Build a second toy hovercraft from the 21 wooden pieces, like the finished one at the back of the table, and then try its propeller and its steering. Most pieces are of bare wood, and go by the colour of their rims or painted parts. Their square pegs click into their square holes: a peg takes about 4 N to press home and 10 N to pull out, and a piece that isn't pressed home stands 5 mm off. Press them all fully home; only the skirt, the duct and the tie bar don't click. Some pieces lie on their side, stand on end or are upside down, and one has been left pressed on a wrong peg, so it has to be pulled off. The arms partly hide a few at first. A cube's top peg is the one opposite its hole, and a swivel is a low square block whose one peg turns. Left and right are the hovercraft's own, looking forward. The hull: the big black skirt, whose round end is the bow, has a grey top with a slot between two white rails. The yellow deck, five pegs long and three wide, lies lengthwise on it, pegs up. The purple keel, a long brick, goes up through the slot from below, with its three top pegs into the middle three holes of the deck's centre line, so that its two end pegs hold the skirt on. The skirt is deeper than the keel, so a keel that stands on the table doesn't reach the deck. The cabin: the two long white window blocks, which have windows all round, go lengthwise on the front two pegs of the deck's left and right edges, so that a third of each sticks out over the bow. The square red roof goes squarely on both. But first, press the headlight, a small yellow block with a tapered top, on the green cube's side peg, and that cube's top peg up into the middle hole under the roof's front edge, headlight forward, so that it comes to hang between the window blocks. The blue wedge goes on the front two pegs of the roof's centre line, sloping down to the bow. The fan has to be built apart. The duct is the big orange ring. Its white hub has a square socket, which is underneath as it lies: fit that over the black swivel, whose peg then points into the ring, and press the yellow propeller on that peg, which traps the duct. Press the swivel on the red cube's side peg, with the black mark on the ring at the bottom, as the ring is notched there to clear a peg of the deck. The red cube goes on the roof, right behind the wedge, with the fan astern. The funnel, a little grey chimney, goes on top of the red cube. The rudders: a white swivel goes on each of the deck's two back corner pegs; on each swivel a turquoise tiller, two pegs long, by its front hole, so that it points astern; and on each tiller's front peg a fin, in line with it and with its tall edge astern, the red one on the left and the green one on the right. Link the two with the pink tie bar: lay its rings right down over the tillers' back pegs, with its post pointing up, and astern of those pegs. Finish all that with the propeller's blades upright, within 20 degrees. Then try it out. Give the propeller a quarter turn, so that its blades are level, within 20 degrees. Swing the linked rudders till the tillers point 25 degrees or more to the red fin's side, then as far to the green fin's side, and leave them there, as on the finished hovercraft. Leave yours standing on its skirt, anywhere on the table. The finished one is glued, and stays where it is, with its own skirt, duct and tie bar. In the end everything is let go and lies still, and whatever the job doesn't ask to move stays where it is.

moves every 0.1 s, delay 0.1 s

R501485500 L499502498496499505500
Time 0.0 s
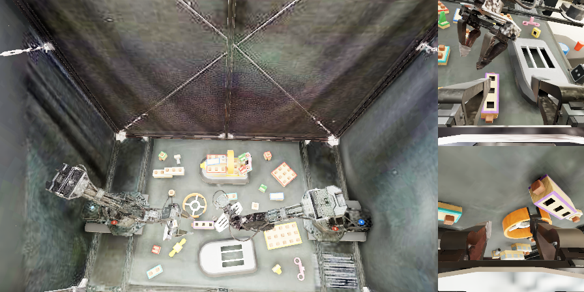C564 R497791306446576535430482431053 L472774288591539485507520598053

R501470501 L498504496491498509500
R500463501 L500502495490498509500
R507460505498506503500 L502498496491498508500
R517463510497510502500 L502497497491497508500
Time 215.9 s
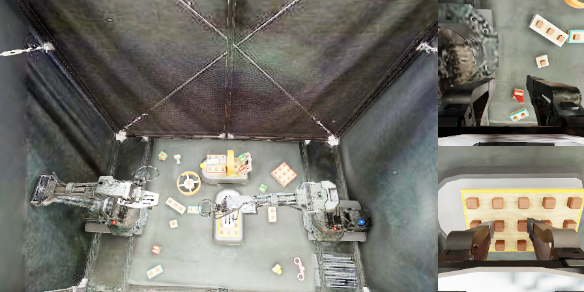C564 R511787303500600499496499400045 L423759305500600499400500503041

R503505500
R501502500
R501502499
hold
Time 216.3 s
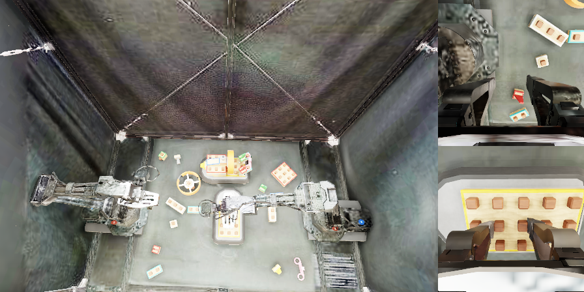C564 R511788303501600499496499400045 L423759305500600499400500503041

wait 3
R501503500
R503506500500500498490
R503508500
R503509500
R503511499
R505513499
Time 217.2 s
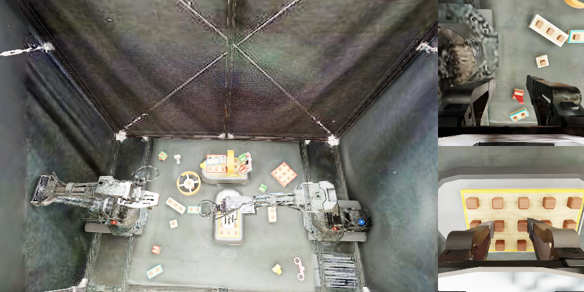C564 R511789303500600499496499400045 L423759305500600499400500503041

R506514499500500497490
R506516499500500497490
R507516500500500496490
R508519499499500495490
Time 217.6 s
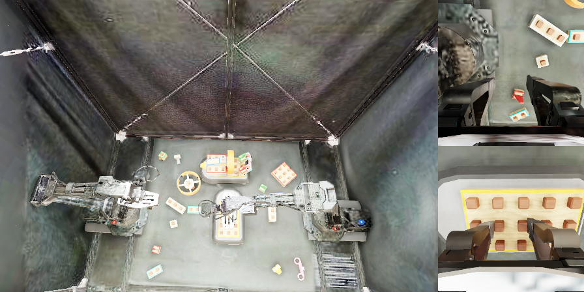C564 R511789303500600499496499400045 L423759305500600499400500503041

R509520499499500495490
R510520499499500495490
R511520499500500495490
R511522499500500494490
R511522498499500494490
R511522498499500494490
R508516499500500496490
R506511499500500498490
R503505499500500499490
R501501499500500500490
R501502500
R501502500
R502502499
R502502499
R502503499
R502503500
R502502500
R502502500
R502503499
R504487499
R506471499
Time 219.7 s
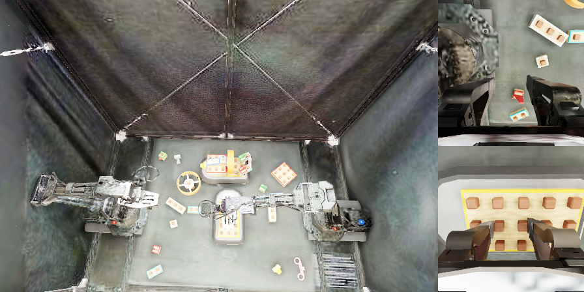C564 R511790303501600499496499400045 L423759305500600499400500503041

R518465499
R525463498500500503490
R531470498500500503490
R536478498
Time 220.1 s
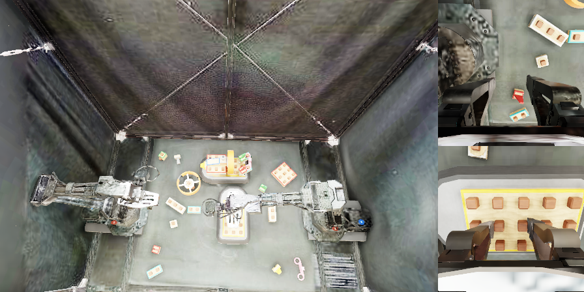C564 R519781303502600499496499400045 L423759305500600499400500503041

R540482497
R538484498
R539487497
R541490497
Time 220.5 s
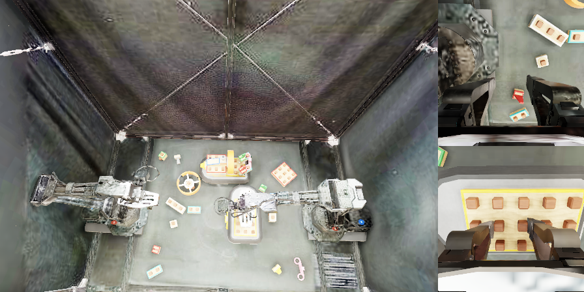C564 R532776303502600499496500400045 L423759305500600499400500503041

R540492497
R540495497
R538497498
R534499498
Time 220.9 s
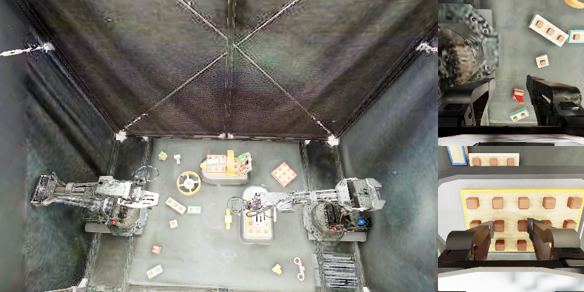C564 R545773302501600500496500400045 L423759305500600499400500503041

R528500498
R523502498
R519503498
R516503498
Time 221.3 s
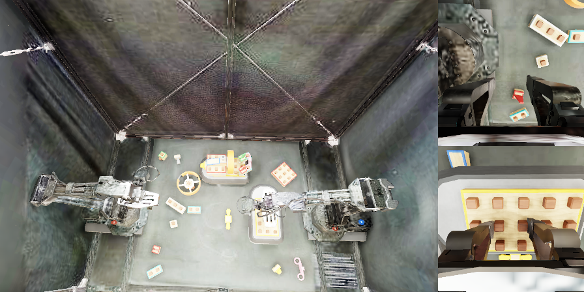C564 R553773302501600500496500400045 L423759305500600499400500503041

R514503499
R512503499
R511503499
R511503499
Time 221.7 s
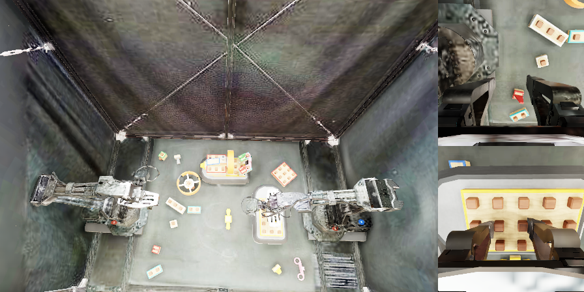C564 R556773302501600500496500400045 L423759305500600499400500503041

R511504499
R509504499
R506503499
R504503499
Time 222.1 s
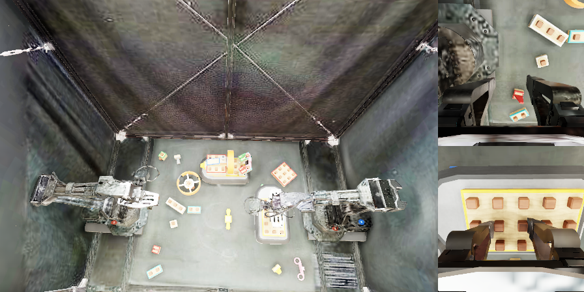C564 R559773302500600500496500400045 L423759305500600499400500503041

R503503499
R503503499
R503503499
R502502500
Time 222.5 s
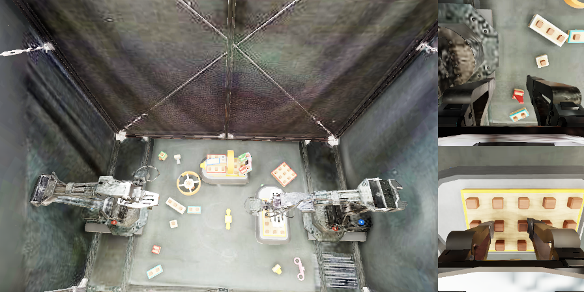C564 R559774302501600499496499400045 L423759305500600499400500503041

R501501500
hold
hold
hold
L515497499500500500512
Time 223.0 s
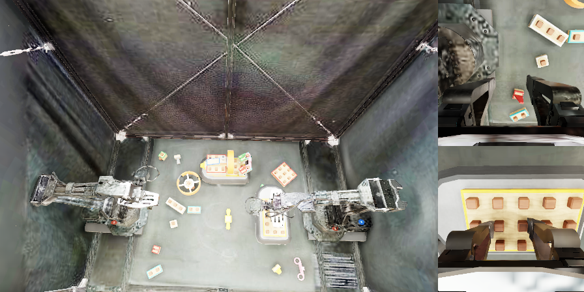C564 R559774302501600499496499400045 L423759305500600499400500503041

L529493498500501499512
L532492498500500499507
L535493497
L539494497
